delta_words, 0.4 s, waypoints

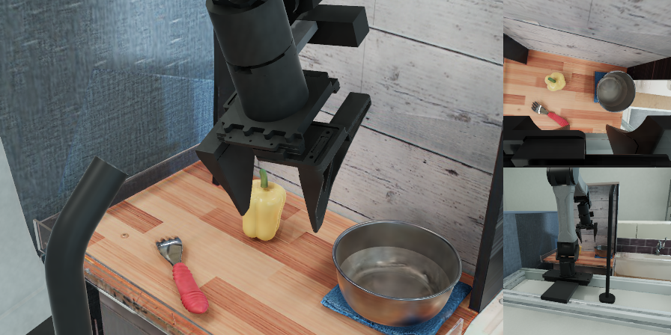R 23 376 554, 27 95 17, 83 -14 -54, 73. Camera 487, 0 51 86, 100 0 0

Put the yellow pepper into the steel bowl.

R left 41 up 5 away 69 tipaway 17 ccw 6 tipright 7
